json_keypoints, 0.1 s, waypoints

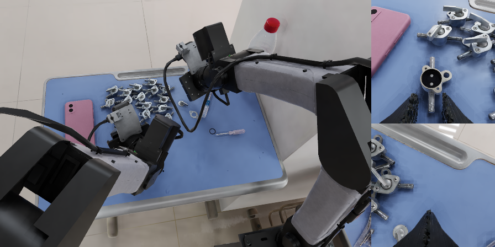R 429 -78 46, 47 23 -85, 44 -90 0, 0. L 336 114 14, 76 33 -56, 38 -92 -2, 24. Camera 32 56 634, 43 -16 -89, -18 -98 9
{"right": {"points": [372.4, -105.7, 148.1, 424.6, -69.3, 45.9, 433.5, -87.3, 45.9]}, "left": {"points": [244.2, 74.6, 81.0, 344.0, 93.5, 13.3, 327.0, 134.5, 14.3]}}

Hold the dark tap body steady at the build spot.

{"right": {"points": [372.7, -106.7, 148.6, 424.2, -70.3, 46.0, 433.0, -88.3, 46.0]}, "left": {"points": [244.2, 73.1, 81.0, 338.6, 103.8, 12.8, 330.8, 122.3, 13.4]}}
